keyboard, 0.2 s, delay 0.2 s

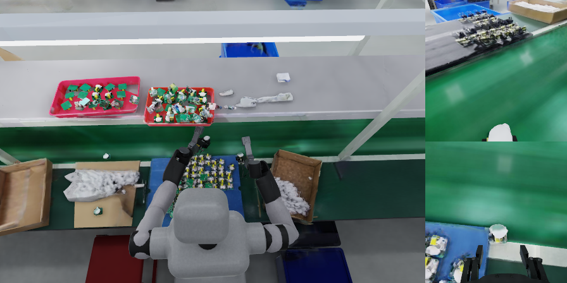R 193 1232 637, -8 77 64, 99 -2 14, 55. L -33 1261 768, 43 55 71, 86 0 -52, 36. Camera 1318, 1 86 52, 100 -1 0

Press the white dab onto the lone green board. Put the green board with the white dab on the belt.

R> d1 r1 L> f9 x36
